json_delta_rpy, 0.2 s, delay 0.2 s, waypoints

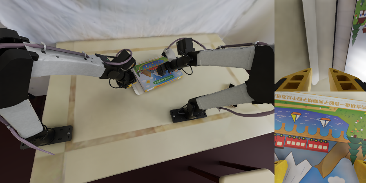R 305 -292 53, 49 21 -85, 41 -91 1, 94. L 220 -68 44, 14 -49 -86, 22 -83 51, 22. Camera -86 0 567, 42 -15 -89, -17 -98 8

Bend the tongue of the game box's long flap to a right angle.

{"right": {"position": {"x": -12.0, "y": 1.5, "z": -12.0}, "rotation": {"roll": -0.3, "pitch": 3.2, "yaw": 0.9}}, "left": {"position": {"x": 6.5, "y": -6.9, "z": 6.0}, "rotation": {"roll": -1.4, "pitch": -0.5, "yaw": 0.5}, "grip": 0.24}}
